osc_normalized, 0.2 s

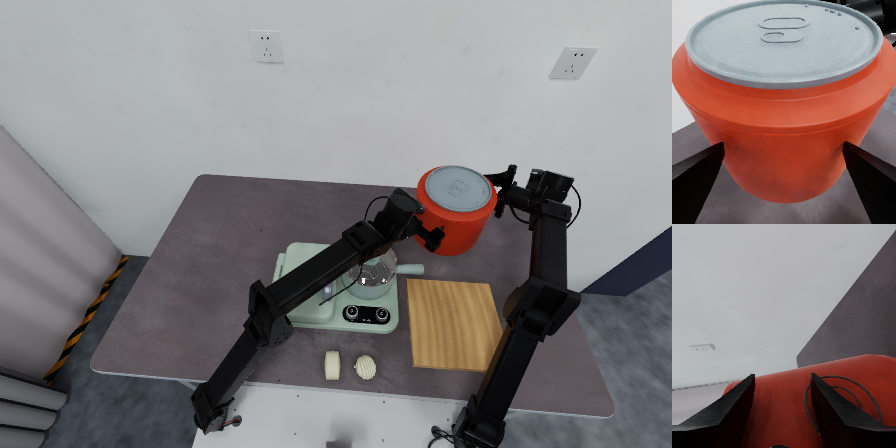R 593 -367 278, 68 71 -21, -17 -13 -98, 42. L 447 -201 277, 62 -69 -36, -74 -67 0, 88. Camera -81 6 877, 63 4 -77, 7 -100 1

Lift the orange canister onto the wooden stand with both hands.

[-0.095, -0.004, 0.094, 0.003, 0.009, -0.022, 0.09, -0.073, 0.006, 0.108, -0.044, -0.037, -0.027, -1.00]
